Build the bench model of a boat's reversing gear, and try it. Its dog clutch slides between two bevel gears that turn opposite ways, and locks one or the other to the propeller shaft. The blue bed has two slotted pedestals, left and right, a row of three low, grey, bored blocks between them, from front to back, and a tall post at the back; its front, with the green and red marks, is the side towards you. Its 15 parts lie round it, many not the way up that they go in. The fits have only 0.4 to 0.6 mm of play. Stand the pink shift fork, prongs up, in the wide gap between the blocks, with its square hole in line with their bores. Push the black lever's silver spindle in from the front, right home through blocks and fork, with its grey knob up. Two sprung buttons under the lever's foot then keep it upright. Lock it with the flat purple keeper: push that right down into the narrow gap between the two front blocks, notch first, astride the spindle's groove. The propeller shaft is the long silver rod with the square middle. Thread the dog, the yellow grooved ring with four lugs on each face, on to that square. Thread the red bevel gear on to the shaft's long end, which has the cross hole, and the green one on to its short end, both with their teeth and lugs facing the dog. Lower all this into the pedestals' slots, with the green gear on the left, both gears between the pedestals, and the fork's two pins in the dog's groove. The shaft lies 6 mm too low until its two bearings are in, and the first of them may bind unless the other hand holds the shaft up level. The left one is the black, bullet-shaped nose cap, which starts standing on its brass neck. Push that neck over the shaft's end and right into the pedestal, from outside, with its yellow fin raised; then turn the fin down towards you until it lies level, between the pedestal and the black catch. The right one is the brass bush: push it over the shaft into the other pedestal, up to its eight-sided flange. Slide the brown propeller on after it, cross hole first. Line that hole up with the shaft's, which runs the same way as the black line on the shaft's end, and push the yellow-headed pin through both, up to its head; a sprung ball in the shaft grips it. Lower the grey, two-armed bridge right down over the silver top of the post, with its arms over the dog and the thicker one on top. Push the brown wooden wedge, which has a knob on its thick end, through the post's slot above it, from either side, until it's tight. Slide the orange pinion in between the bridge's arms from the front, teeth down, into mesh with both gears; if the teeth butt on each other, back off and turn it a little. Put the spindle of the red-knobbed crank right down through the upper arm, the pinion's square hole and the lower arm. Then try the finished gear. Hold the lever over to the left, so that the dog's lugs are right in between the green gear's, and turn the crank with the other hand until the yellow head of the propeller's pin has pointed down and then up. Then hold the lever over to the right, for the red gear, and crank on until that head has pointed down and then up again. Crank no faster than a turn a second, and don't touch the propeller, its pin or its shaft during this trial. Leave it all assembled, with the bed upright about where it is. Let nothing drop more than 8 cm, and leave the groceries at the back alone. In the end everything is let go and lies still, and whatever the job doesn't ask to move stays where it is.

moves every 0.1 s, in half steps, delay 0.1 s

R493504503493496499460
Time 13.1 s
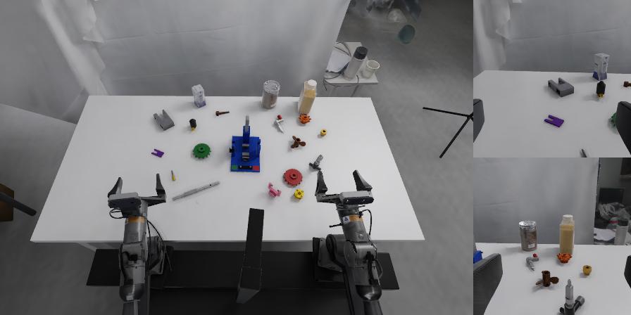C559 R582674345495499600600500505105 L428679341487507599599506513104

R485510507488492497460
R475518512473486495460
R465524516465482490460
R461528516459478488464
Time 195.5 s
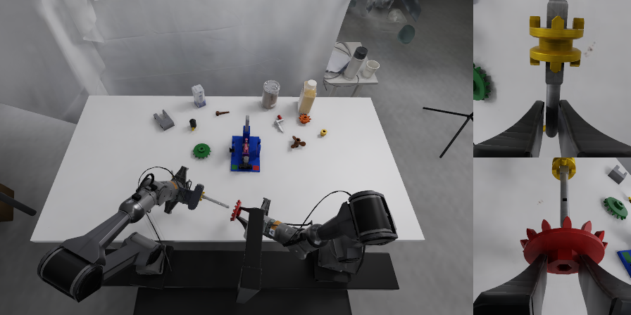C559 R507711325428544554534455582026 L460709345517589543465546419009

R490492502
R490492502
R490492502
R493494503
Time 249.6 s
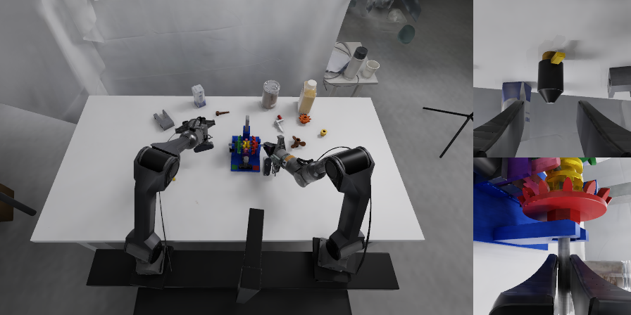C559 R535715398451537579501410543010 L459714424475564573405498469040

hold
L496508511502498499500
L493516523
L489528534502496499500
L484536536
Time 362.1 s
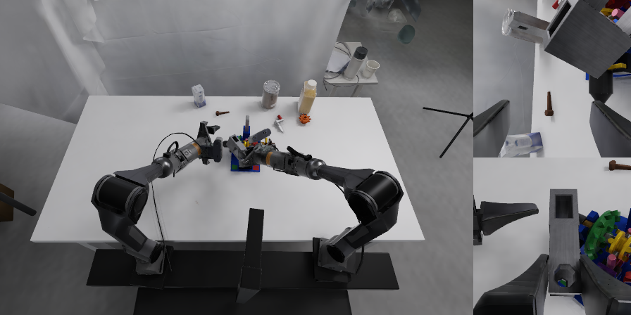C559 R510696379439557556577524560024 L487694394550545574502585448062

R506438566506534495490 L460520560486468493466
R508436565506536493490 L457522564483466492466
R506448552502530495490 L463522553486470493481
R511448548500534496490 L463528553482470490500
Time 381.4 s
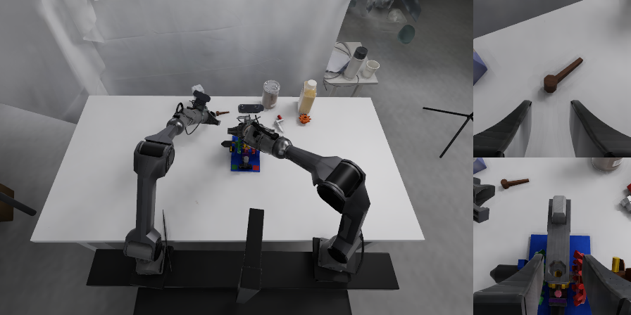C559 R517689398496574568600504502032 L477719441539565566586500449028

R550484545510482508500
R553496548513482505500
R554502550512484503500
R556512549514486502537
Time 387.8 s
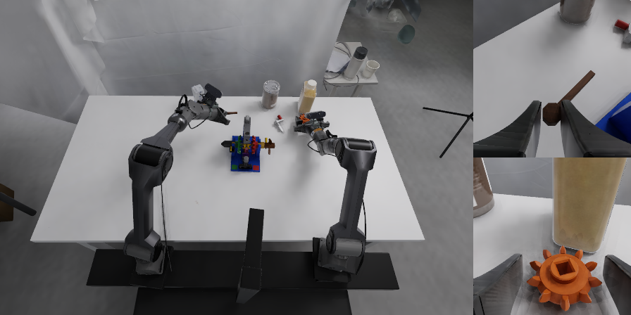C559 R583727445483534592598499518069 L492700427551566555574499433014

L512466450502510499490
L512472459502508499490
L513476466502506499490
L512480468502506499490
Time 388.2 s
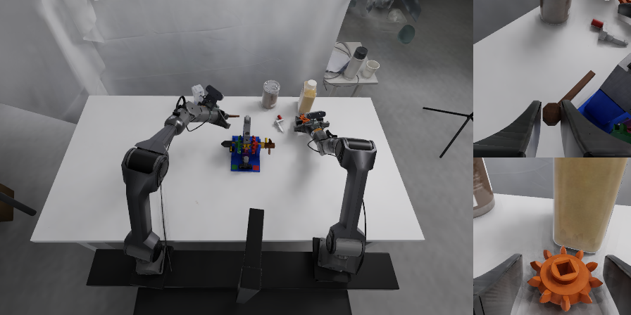C559 R583727445483534592598499518069 L494696419554566553570499429014

L510480473502506499490
L509482476
L508484479
L508486483502504499490
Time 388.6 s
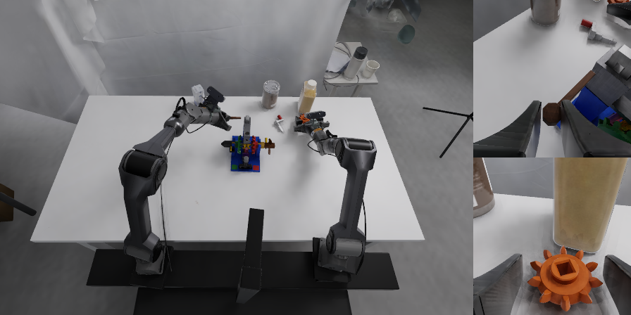C559 R583727445483534592598499518069 L495694416555565552569500427014

L510488489
L514488491
L512488492
L508488494
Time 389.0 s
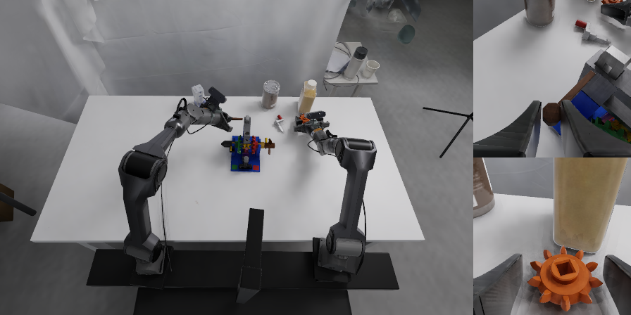C559 R583727445483534592598499518069 L497693414556565551567499426014

L503488497
L499488498
L499488498
L499488498
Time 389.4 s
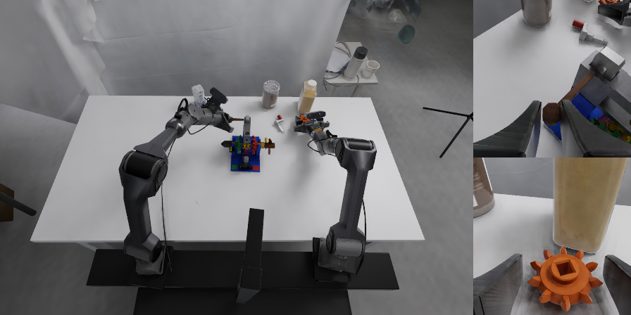C559 R583727445483534592598499518069 L498693414556565551567499426014

L499490498
L500496500
hold
hold
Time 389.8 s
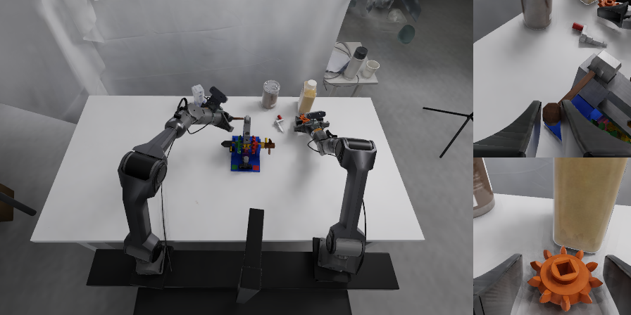C559 R583727445483534592598499518069 L498692413556565551567500426014

hold
L502500499497502503490
L506502499495504504490
L508500498494504505490
L509502500492506506490
L506506499493504503490
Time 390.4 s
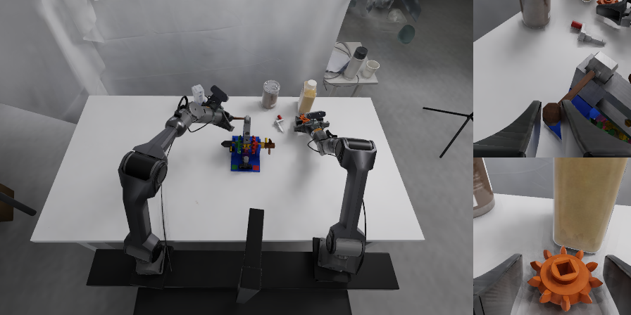C559 R583727445483534592598499518069 L498691413555567550566501425014

L504510500495504503490
L504510500
L503508503
L503508503
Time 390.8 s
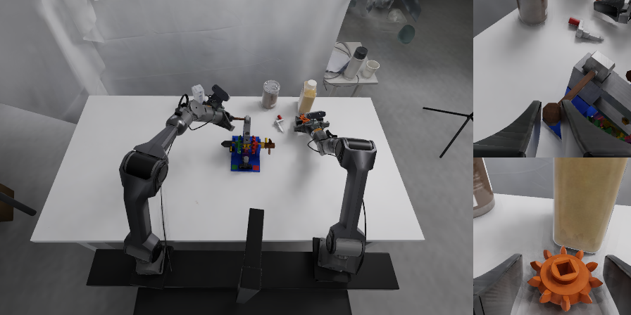C559 R583727445483534592598499518069 L498691413555568548565500424014

L503506501
L500504500
hold
hold
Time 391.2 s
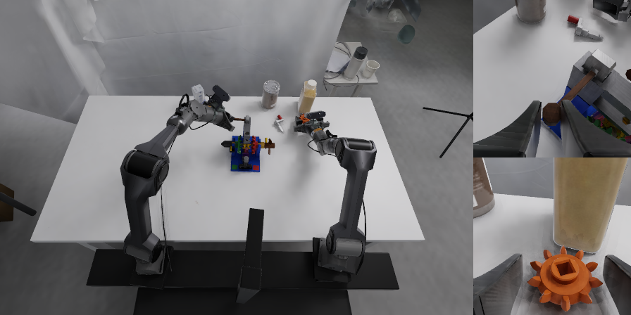C559 R583727445483534592598499518069 L499692413555569547565500424014

hold
L503500501
hold
L509500500
L513500500
L517502499
L518502501
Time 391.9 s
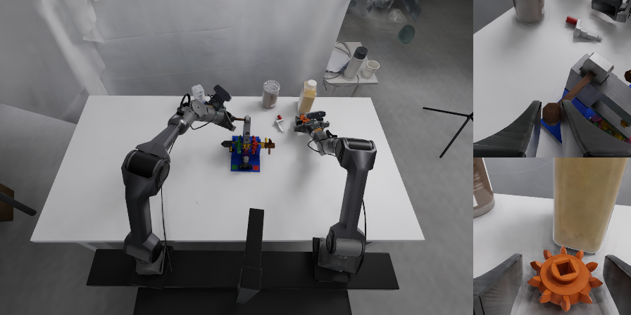C559 R583727445483534592598499518069 L500692413556569546564499424014

L513500500
L516500501
L518500501
L515500500
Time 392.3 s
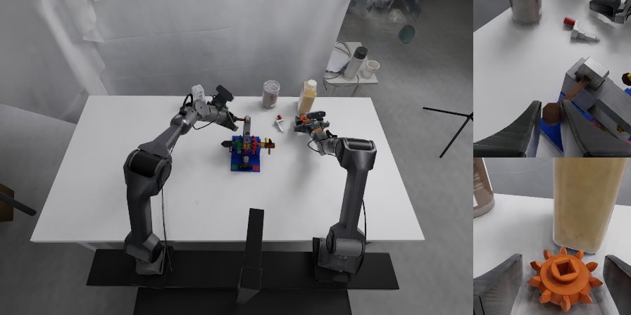C559 R583727445483534592598499518069 L502692413556569546564499424014

L518500501
L518500501
L518500501
L513500500
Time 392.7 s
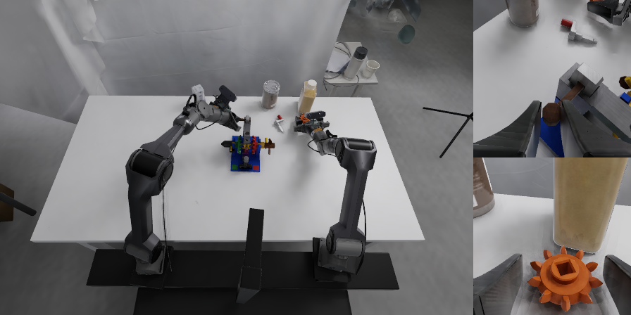C559 R583727445483534592598499518069 L504692413555569546565499424014

L512500501
L509498500
L507500501
L504500500
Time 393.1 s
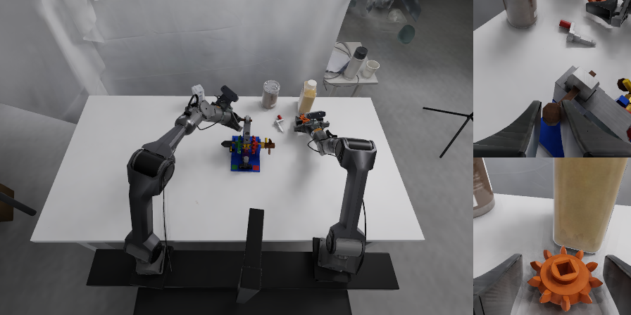C559 R583727445483534592598499518069 L506692413555569546565499424014

L504500500
L504500500
hold
hold
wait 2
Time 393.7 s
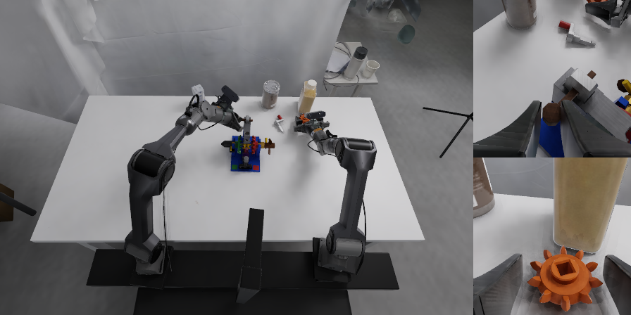C559 R583727445483534592598499518069 L506692413555569546564500424014

hold
L500500500500498500514
L500500500500498500510
L500500500500498500507
L496500500
L494500501
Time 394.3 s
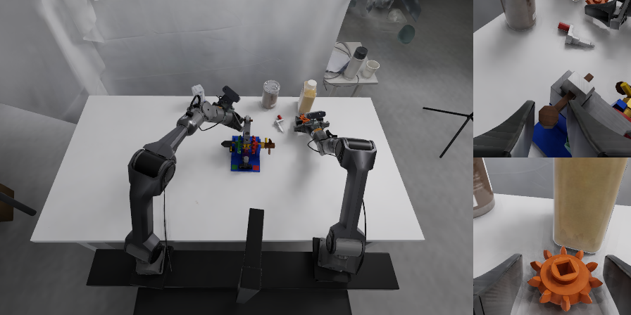C559 R583727445483534592598499518069 L507692413555569547565499424024

L495500503
L486486498501498497500
L479474492
L492458493511494491500
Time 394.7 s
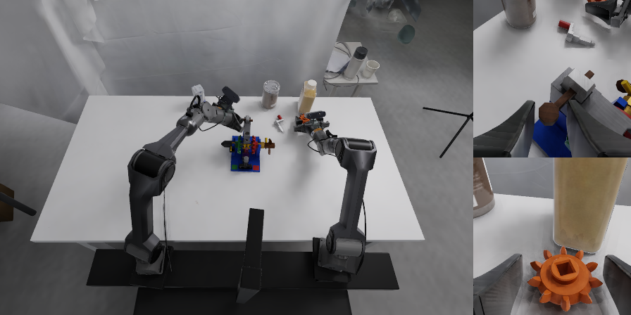C559 R583727445483534592598499518069 L506692412555569547566499424024

L511448495519488485500
L520450506526480479500
L526452514529476478500
L523458520528470478500
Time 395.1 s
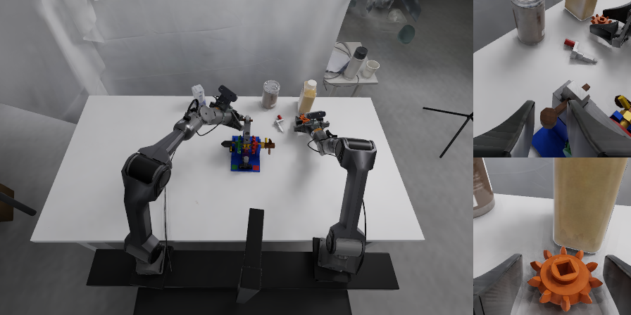C559 R583727445483534592598499518069 L507686412556560557571501430024

L517462523528466478500
L513470523524462480540
L507476521523460483540
L502482519520458486524
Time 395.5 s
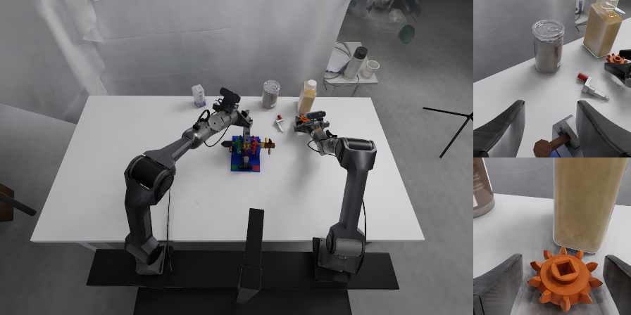C559 R583727445483534592598499518069 L511681416547543577585501447058

L497492517517458490505
L494506511514456491500
L494514505512454492500
L497516497511456495500
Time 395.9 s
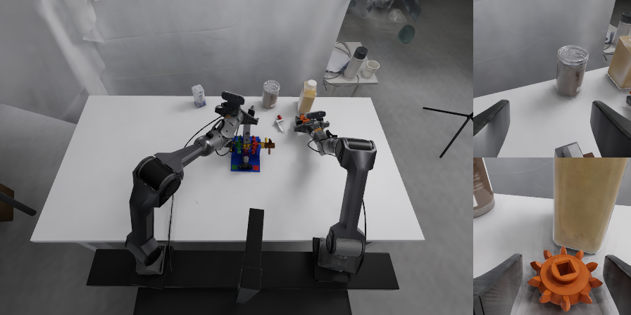C559 R583727445483534592598499518069 L511680418529532590595501470063

L497514495510458498500
L498506496508468498500
L499502494506474499500
L501502493504478500500
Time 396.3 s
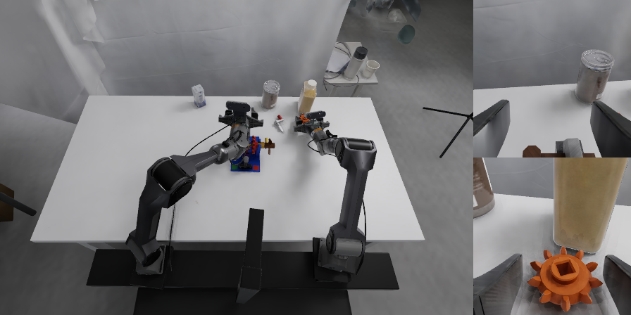C559 R583727445483534592598499518069 L510683416510528596599500490063

L502500495503486501500
L504500498502494499500
L503498503
L504498505
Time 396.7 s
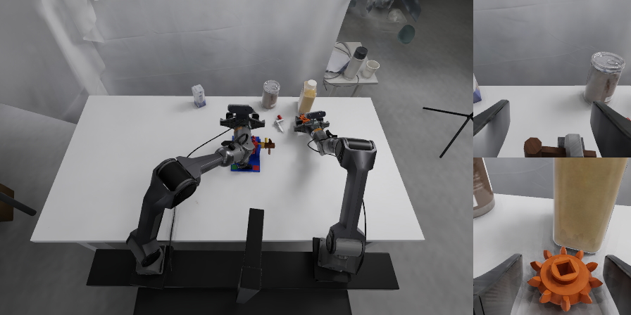C559 R583727445483534592598499518069 L510683415504527596600500495063

L506498504
L506498504
L503498503
hold
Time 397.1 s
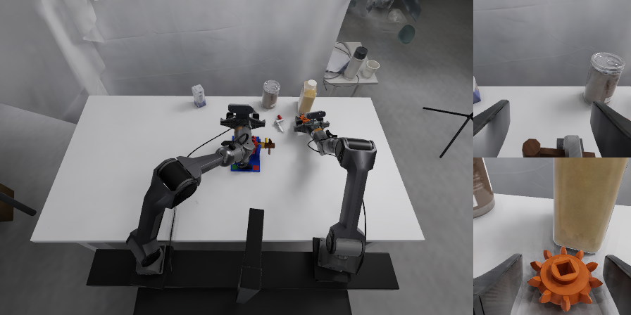C559 R583727445483534592598499518069 L510683416504527596600500496063

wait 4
L500508500
L501516497499500503500
L501524497
L501530497
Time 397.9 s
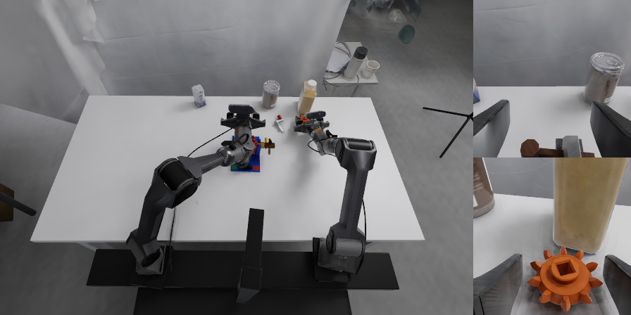C559 R583727445483534592598499518069 L510684416504526596600501496063

L500526496
L498528496
L498526496
L498528496
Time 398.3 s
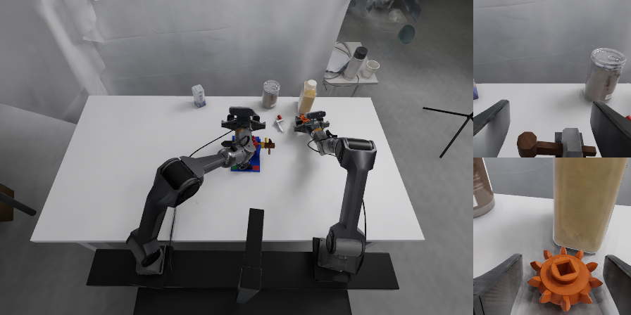C559 R583727445483534592598499518069 L511687416504526596600501496063

L497524495
L497522495
L497522495
L498516496
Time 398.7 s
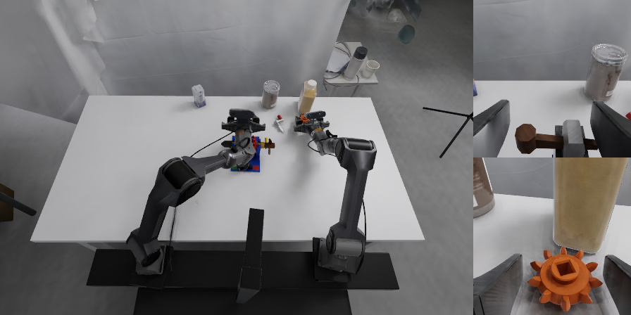C559 R583727445483534592598499518069 L511689416504526596600501496063

L498508496
L497506497
L497506497
L498506496
L498506496
L497506497
L498506496
L498504496
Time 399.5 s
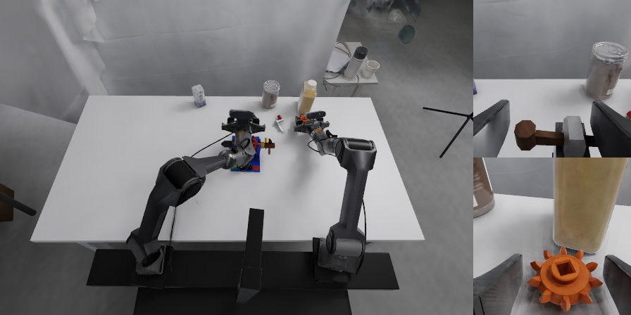C559 R583727445483534592598499518069 L511690416504527596600501496063

hold
hold
hold
hold
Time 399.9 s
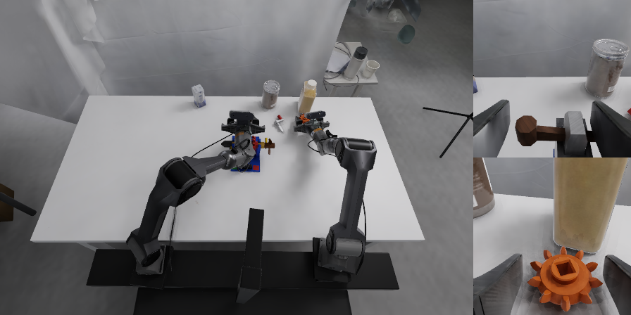C559 R583727445483534592598499518069 L511691415504527596600502496063

hold
L500498500502500499495
L500496500502500499495
L500498500501500497494
L500498500499500498494
L500498500499500498494
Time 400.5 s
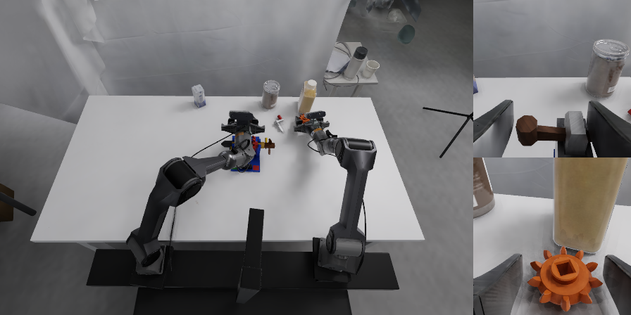C559 R583727445483534592598499518069 L510691415504527596600501496054

L501498502500500500494
L501498502500500500494
L503498501500500500494
L501498502500500500495
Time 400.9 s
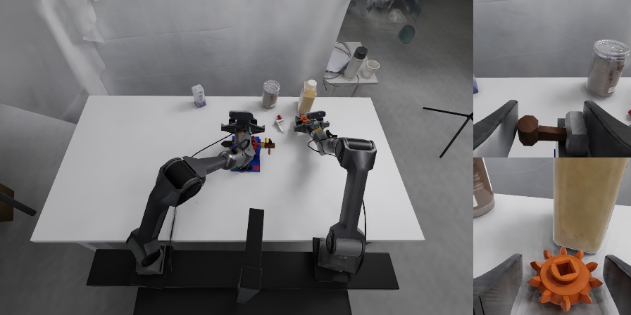C559 R583727445483534592598499518069 L510691415504527596600501496049

L500498500500500500495
L500498500500500500507
hold
hold
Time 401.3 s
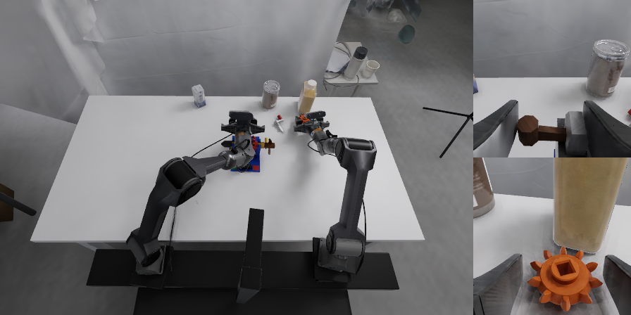C559 R583727445483534592598499518069 L510691415504527596600501496049

hold
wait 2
R498500501500500500460 L500498500500500500514
R500500500500500500460 L501498502499500498513
R500500500500502500460 L501498502499500498507
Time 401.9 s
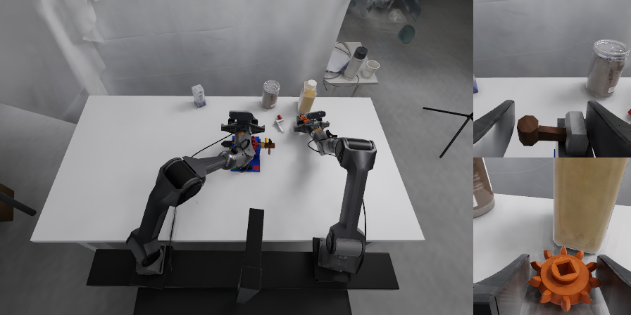C559 R583727445483534592598499518056 L510691415504527596600501496058

R500500500500502500460
R500500500500500500460
hold
L504478500501502497500
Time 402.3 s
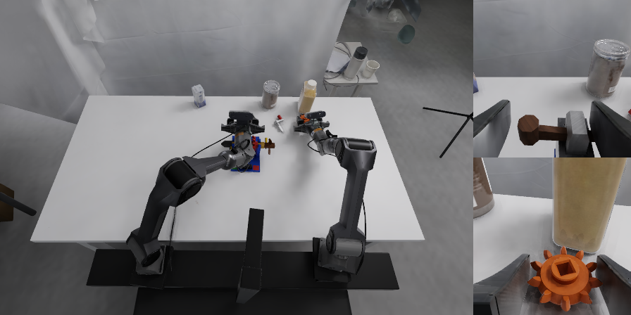C559 R583727445484534592598499518056 L510691415503527596600501496062

L507458501500504496500
L508446494503506501500
L508444488504508509500
L511450477510516522500
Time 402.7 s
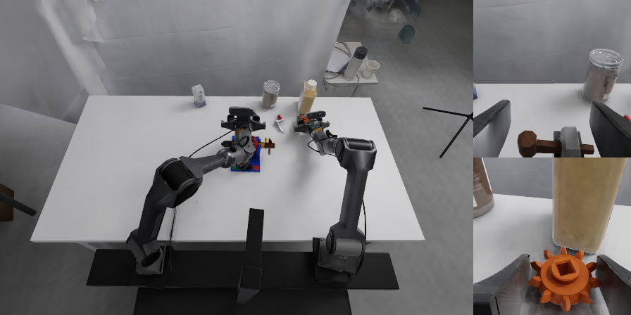C559 R583727445484534592598499518056 L511684415505526596600501494062

L520456467514522531500
L525466458517528536500
L527472454519528537500
L528474452519530537500
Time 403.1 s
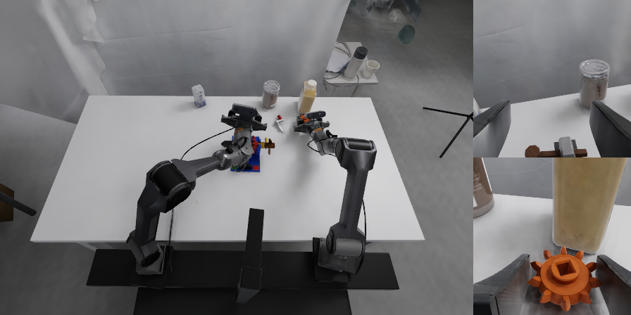C559 R583727445484534592598499518056 L513675410512519597597516485062

L530472451521530536500
L529474449521530536500
L531478448520530535500
R499484498 L533482447520532535500
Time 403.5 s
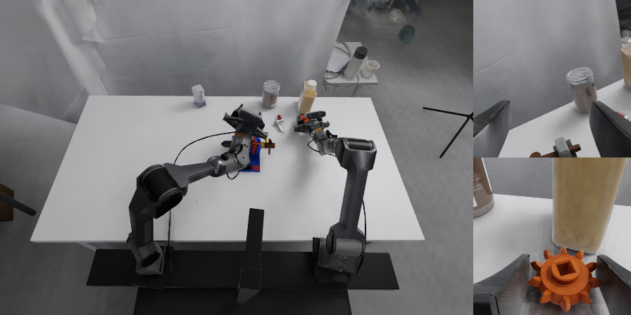C559 R583727445484534592598499518056 L517669403525511596589537473062

R497468497499498498490 L532486446520532535500
R498456492496502500490 L533490443523532536500
R502456486490508502490 L535492442523530536500
R505474467478516506490 L535496442522530534500
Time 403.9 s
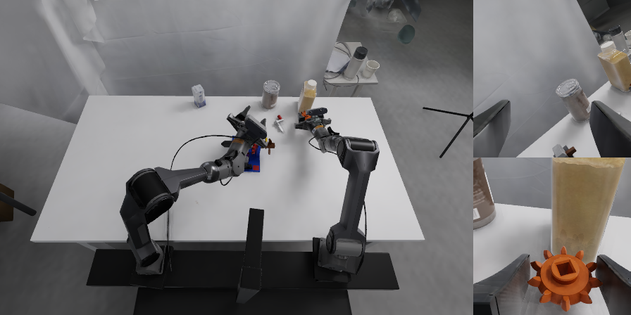C559 R583721445484535593598498517056 L521665394540505592575556465062

R507492453470520507490 L535498442522530534500
R506500438463524510490 L534504440524532533500
R505502429459526512490 L533506438524532533500
R496496420458524515490 L531510439524530533481
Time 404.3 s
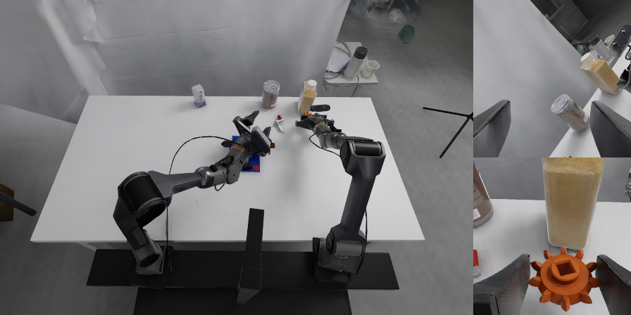C559 R585717438493548587600503506056 L526663386554501584557573463062

R487494414459522517490 L531514439521530532481
R488498435471514513490 L523514459515522524492
R481502436472510515490 L521518459515520522500
R475502428471510518490 L520520458515520524500
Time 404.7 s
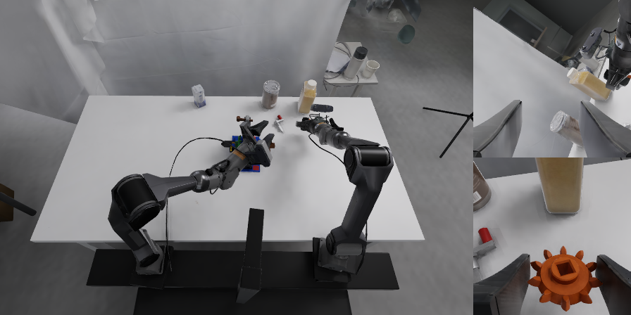C559 R583714426498564577599511494056 L531663378566500576540585465044

R476502434473510517490 L517520461514518520500
R472504429473510519490 L519522460515520522500
R467506423472508520490 L518524459515522524500
R469508428473506517490 L517524461515520522500
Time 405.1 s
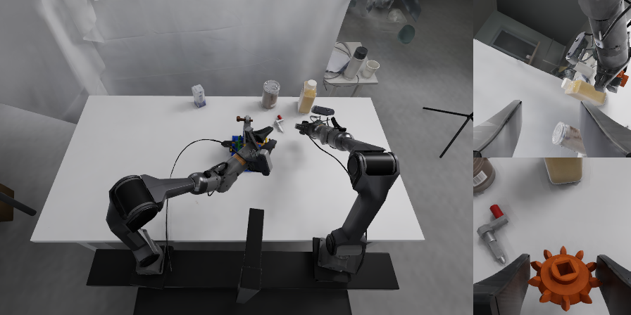C559 R579713414495575566597519485056 L534665371574502567525592471044

R464510426472506520490 L514528463515520522500
R458510423471506522490 L514530463515520524500
R460510428474504521490 L512530468515518522500
R458512427472504522490 L512532468515518524500
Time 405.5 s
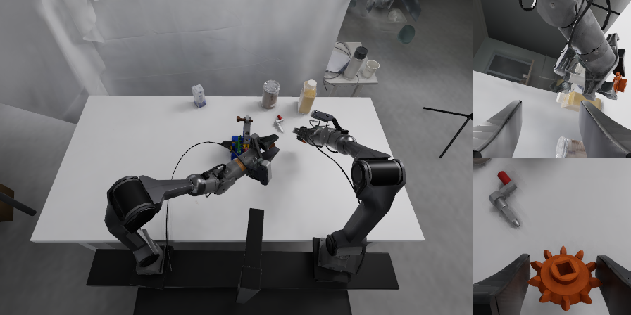C559 R574712404490582557594526479056 L536667366580504560513596477044

R454514424471502524490 L511536466516520526500
R458514429474502521490 L508534470515518522500
R455514426473502523490 L506538471515518524500
R450514424471502524490 L506542471516518526500
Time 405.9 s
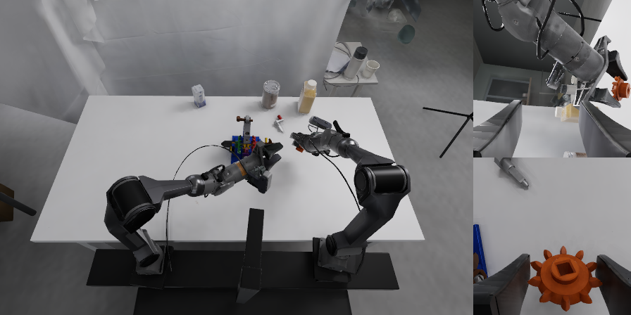C559 R567713392480587545590535472056 L539671360586509550498599487044

R456514432475502522490 L506540475513516523500
R452514430473500523490 L504546476515518524500
R448514425470502525490 L504552476516518526500
R455512435475500522490 L502550481514516525500
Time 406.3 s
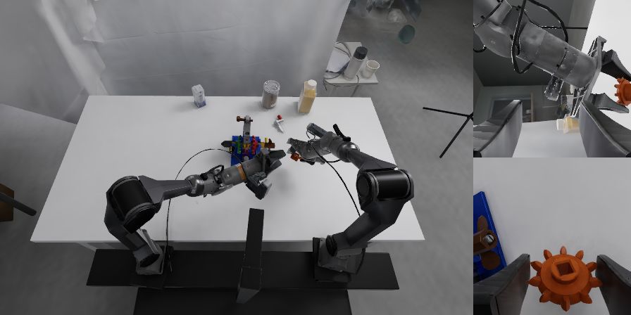C559 R561714383471589535585541466056 L540674356589513543487599497044

R453510431471502524490 L503558483514516526500
R449510427471504527490 L501566484516518530500
R456508439475502522490 L501560488512516525500
R452508434472502526490 L499564489513516529500
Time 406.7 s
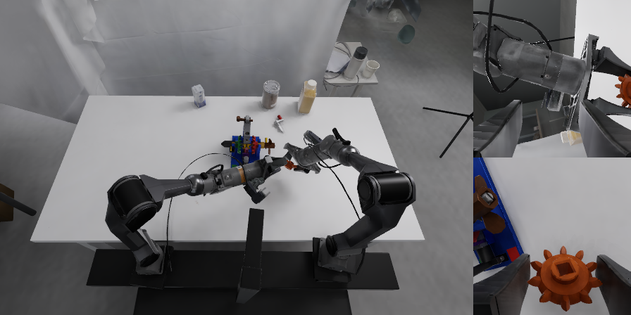C559 R554714373460588524578547459056 L541679352591520536475596510044

R448506429470504529490 L498570490517518532500
R458504442475502522490 L497558495511514524500
R465504452480502518490 L497560499514516526500
R469502461483502516490 L496566502518518529500
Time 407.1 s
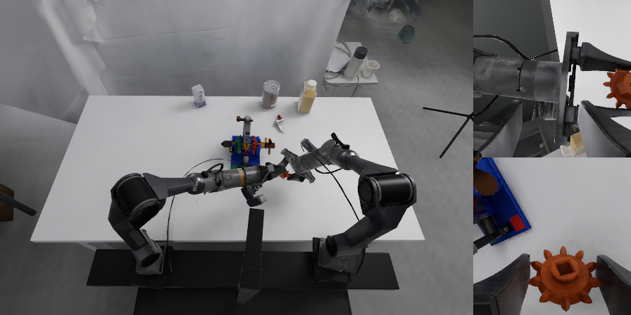C559 R547714364449585514570550450056 L541687350591530529463590523044

R477502469486500513490 L492576506522520534500
R485502476491498509490 L489580509522520534500
R491502484494498505490 L491562509516514526500
R493504485495498503490 L492554510513512523500
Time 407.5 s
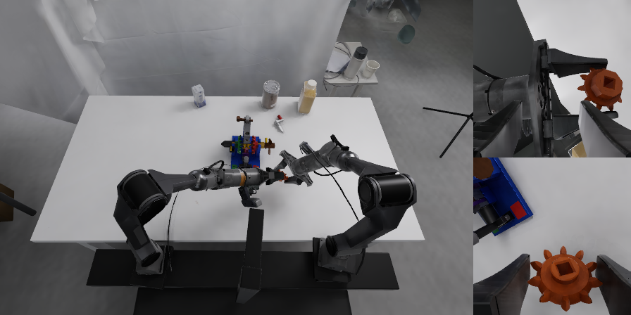C559 R545714362446583512568552447056 L540695350589540523454581537044

R494504487 L490548511511510519500
R494504487495498503490 L489548514509510520500
R495502489 L490546511508508518500
R496502491 L492540510507506515500
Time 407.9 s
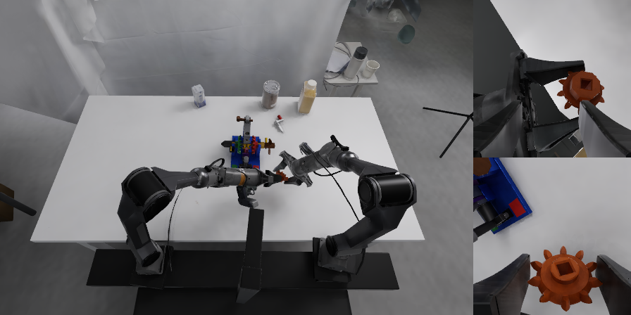C559 R545714361445583510567551447056 L539701352586547521449572547044

R497502495 L492536510503504512500
L492534510503504512500
L492534510503504512500
L490534511503504512500
